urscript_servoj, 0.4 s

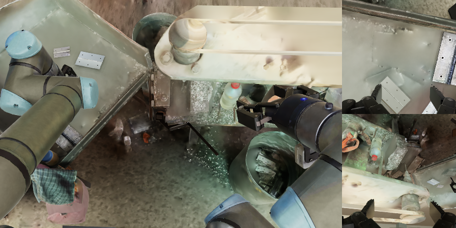R joints 46 -142 123 -87 -50 -60, 348 -167 402, 60 33 -73, -42 91 7, 88. L joints 88 -78 120 -133 -90 -64, 484 378 65, 0 0 -100, -89 45 0, 79. Camera 80 -1 990, 36 2 -93, 3 -100 -1
servoj([0.8011, -2.4796, 2.1457, -1.5189, -0.8641, -1.0534]) # right
rq_move(0) # right
servoj([1.5372, -1.3598, 2.0963, -2.3257, -1.5759, -1.1218]) # left
rq_move(26) # left

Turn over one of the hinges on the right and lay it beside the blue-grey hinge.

servoj([1.0812, -2.5349, 2.3432, -1.7710, -0.6560, -1.0529]) # right
servoj([1.5015, -1.1199, 1.7275, -2.1910, -1.5749, -1.3804]) # left
